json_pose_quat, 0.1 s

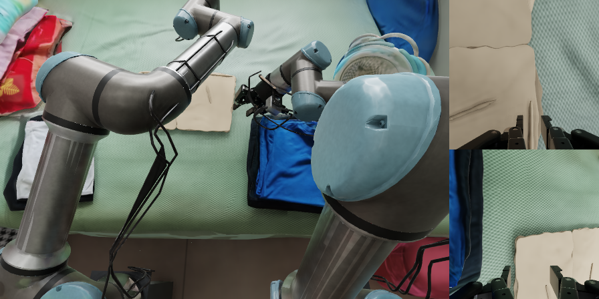R 582 -39 111, 5 57 -82, 7 82 57, 52. L 828 74 73, 0 -1 -100, 99 -15 0, 25. Camera 79 0 814, 45 2 -89, 2 -100 -1
{"right": {"position": [0.582, -0.039, 0.111], "rotation": [0.014, 0.040, 0.953, 0.300], "gripper": 0.052}, "left": {"position": [0.828, 0.074, 0.073], "rotation": [0.004, 0.757, 0.653, -0.002], "gripper": 0.025}}

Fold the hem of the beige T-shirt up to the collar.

{"right": {"position": [0.580, -0.038, 0.111], "rotation": [0.015, 0.039, 0.953, 0.299]}, "left": {"position": [0.825, 0.039, 0.039], "rotation": [0.002, 0.758, 0.653, -0.003], "gripper": 0.024}}
